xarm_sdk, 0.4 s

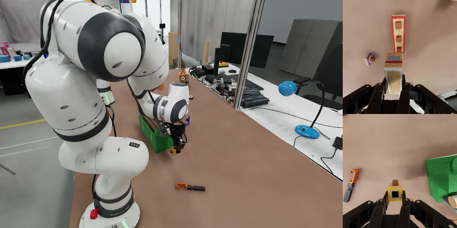R 310 -347 103, 0 0 -100, 3 100 0, 32. L 278 331 117, -35 36 -87, -72 -69 0, 32. Camera 53 -936 716, 30 79 -53, 93 -36 0
right.set_servo_cartesian([310.1, -346.9, 103.4, -180.0, -0.2, 178.3])
right.set_gripper_position(310)
left.set_servo_cartesian([277.8, 330.9, 117.5, 179.9, 30.0, -46.2])
left.set_gripper_position(310)

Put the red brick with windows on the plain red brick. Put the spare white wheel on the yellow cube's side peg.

right.set_servo_cartesian([310.2, -347.0, 103.4, -180.0, -0.2, 178.3])
right.set_gripper_position(4)
left.set_servo_cartesian([299.4, 301.2, 105.4, 179.8, 30.0, -46.1])
left.set_gripper_position(0)
